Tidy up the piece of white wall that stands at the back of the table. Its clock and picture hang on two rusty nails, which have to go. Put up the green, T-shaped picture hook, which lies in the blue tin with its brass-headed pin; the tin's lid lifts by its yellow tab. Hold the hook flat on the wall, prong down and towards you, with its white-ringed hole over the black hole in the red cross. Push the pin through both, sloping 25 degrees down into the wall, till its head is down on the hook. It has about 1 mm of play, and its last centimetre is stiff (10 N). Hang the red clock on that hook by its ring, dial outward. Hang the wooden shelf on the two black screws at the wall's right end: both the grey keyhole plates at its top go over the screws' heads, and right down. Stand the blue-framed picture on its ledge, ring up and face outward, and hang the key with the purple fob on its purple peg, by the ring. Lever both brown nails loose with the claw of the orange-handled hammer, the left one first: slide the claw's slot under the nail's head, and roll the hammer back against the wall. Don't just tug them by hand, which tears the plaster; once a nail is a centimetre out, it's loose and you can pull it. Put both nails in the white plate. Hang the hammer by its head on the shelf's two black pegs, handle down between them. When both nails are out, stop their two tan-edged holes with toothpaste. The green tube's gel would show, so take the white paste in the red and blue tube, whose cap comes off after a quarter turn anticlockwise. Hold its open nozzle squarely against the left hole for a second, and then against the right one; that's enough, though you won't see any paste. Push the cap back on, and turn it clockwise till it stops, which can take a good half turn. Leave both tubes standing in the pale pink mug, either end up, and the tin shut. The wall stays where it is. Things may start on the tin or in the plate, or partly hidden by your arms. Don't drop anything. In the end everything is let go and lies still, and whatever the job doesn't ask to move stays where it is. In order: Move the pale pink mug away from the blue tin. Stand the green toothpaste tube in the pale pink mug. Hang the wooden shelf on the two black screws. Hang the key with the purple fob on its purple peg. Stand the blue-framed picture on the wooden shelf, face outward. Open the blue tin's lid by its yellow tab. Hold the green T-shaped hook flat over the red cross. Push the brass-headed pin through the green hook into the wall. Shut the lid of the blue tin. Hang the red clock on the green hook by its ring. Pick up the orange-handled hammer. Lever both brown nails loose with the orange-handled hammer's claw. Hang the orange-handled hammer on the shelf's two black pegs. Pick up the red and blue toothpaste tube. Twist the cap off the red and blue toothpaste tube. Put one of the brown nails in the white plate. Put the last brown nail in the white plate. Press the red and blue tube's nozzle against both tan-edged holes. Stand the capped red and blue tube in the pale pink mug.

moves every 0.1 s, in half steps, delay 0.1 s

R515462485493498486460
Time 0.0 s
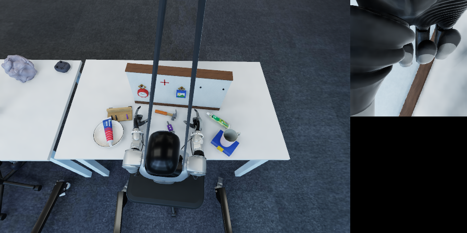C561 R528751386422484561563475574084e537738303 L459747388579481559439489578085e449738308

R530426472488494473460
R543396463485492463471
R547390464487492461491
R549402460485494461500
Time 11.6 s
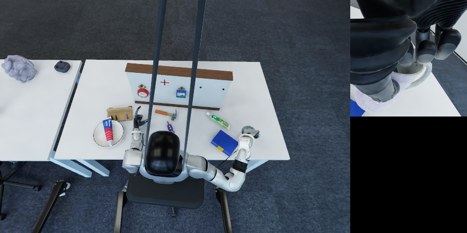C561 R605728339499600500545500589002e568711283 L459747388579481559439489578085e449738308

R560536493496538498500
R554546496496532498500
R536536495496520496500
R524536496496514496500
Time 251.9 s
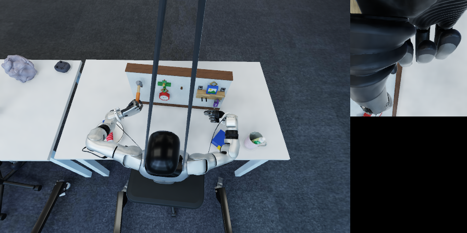C561 R548721376409488540518575563035e568704315 L452707388522520596597484481019e415688321

L496498498
L496498498
L496498498
L496498500
L496498500
L496498498
L496498498
L496498498
L496498500
L496498500
L496498500
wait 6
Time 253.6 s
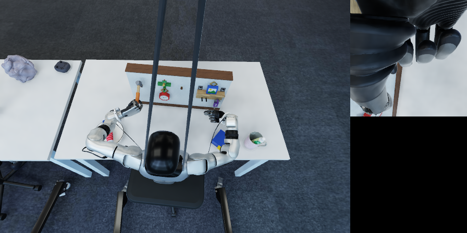C561 R548721376409488540518575563035e568704315 L452707387522519596597483481019e415689321

hold
hold
L500502506
L501504512500500502490
L501504516
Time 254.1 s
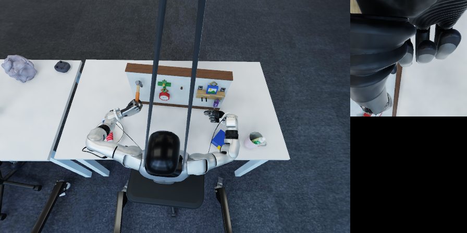C561 R548721376409488540518575563035e568704315 L451707388522519596597484481019e416689322

L503504516498502504490
L503504518
L503502512
L503502512500500502490
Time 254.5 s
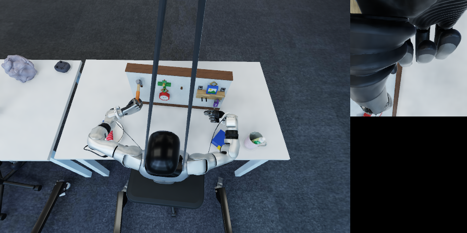C561 R548721376409488540518575563035e568704315 L451708391522520595597485481019e416690324

L503498512
L505500514
L505500514
L505500514
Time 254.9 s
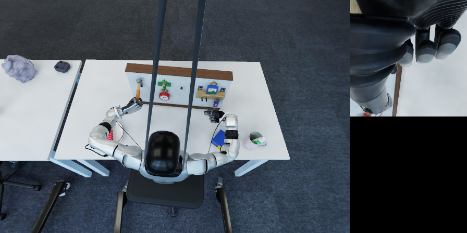C561 R548721376409488540518575563035e568704315 L452709393521520596597486481019e417691325

L503498512
L503498512
L500500500
L500500500500500500490
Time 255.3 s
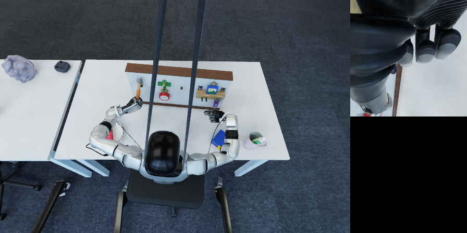C561 R548721376409488540518575563035e568704315 L451709393523520595597487479019e417691326

L502498498
hold
hold
hold
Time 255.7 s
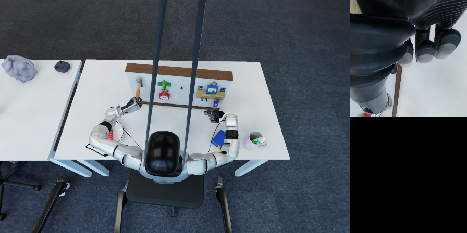C561 R548721376409488540518575563035e568704315 L451709393522520596597487480019e417691326

hold
L504502498
L508504497498500502490
L508512495
L506520496
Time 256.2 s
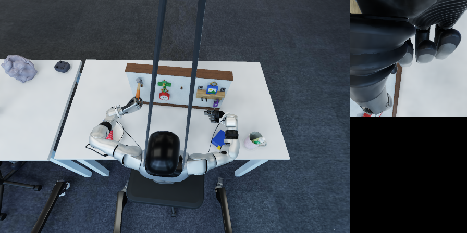C561 R548721376409488540518575563035e568704315 L452709393521520596597487481019e417691326

L504524498
L504526500
L502526500
L502526500
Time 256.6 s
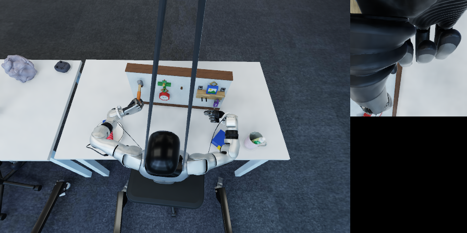C561 R548721376409488540518575563035e568704315 L452713393521520596597486481019e418693326

L502524498
L500522500
L500518500
L500520500
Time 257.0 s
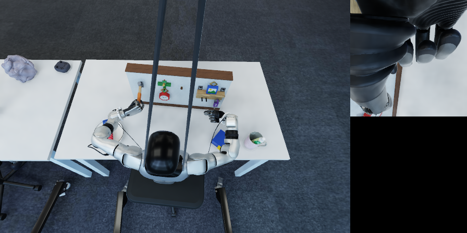C561 R548721376409488540518575563036e568704315 L452716393521520596597486481019e418695327

L502520498
L502520498
L502516498
L502514498
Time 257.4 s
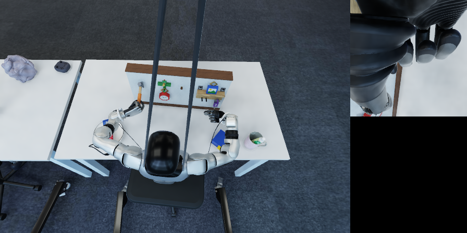C561 R548721376409488540518575563036e568704315 L452717393521518596597487481019e419696328

L502514498
L502514496
L502514496
L502514496
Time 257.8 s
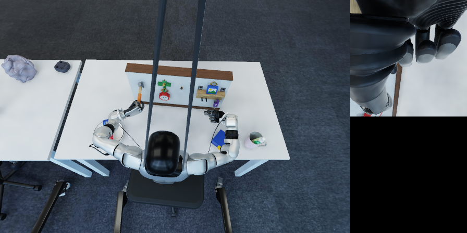C561 R548721376409488540518575563036e568704315 L452717393521518596597487481018e419697328

L502514496
L502514496
L502514496
L502514496
L502514496
L502514496
L502512498
L502512498
L500512498
L500512498
L502512498
L502510498
L502510498
L502510498
L502498500488500501490
L502484504482500501490
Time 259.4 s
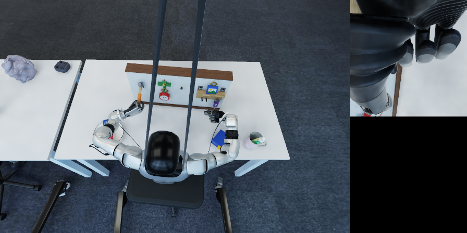C561 R548721376409488540518575563036e568704315 L452717393522518596597487481018e419696328

L502474504472500502490
L502468504468500502490
L504464504462498501490
L506462504460498499490
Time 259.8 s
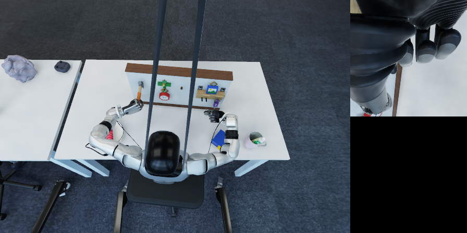C561 R548721376409488540518575563036e568704315 L452713393522534592597488481018e417690326

L506460504458496499490
L506460504458496499490
L504454504462496499490
L502448506464498497490
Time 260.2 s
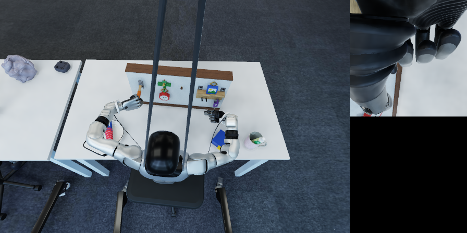C561 R548721376409488540518575563036e568704315 L452709392519560578598487487019e418682325

L502440506466498497490
L503434508467498494490
L505442508483498493490
L503454508497498492490
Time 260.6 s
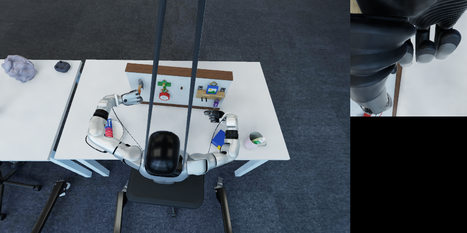C561 R548721376409488540518575563036e568704315 L452704392516578561599486491019e420678328

L505464508510500493490
L505472508510500495490
L505474508510500495490
L505474508510500495490
